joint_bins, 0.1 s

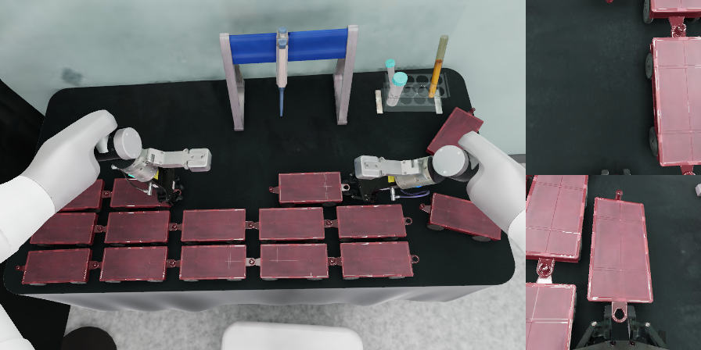R joints 65 44 -94 -62 37 -13 49, 480 -130 35, 7 71 -70, 99 5 16, 18. L joints -88 50 117 -73 -31 13 -55, 457 289 39, 1 -23 -97, -100 -5 0, 18. Camera 142 2 886, 39 8 -92, 5 -100 -7

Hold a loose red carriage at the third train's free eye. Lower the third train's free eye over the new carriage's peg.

130 127 128 122 128 134 126 0 128 130 129 130 129 125 127 0
